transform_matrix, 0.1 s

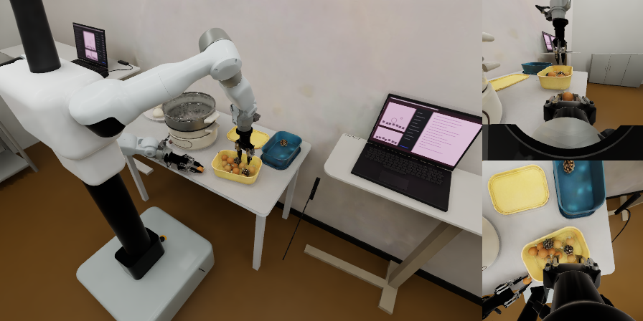R 483 -351 103, -1 0 -100, -14 -99 0, 53. L 373 -157 25, 33 -90 -29, -94 -34 0, 35. Camera -252 -836 913, 61 42 -68, 57 -82 0
right matrix: 0.990 -0.140 -0.007 0.483 -0.140 -0.990 0.002 -0.351 -0.007 -0.001 -1.000 0.103; gripper: 0.053
left matrix: 0.101 -0.939 0.328 0.373 -0.276 -0.343 -0.898 -0.157 0.956 0.000 -0.294 0.025; gripper: 0.035

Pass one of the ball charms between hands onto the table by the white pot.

right matrix: 0.990 -0.140 -0.004 0.485 -0.140 -0.990 0.004 -0.351 -0.004 -0.004 -1.000 0.104; gripper: 0.054
left matrix: 0.105 -0.940 0.326 0.374 -0.290 -0.343 -0.894 -0.156 0.951 -0.001 -0.308 0.020; gripper: 0.024
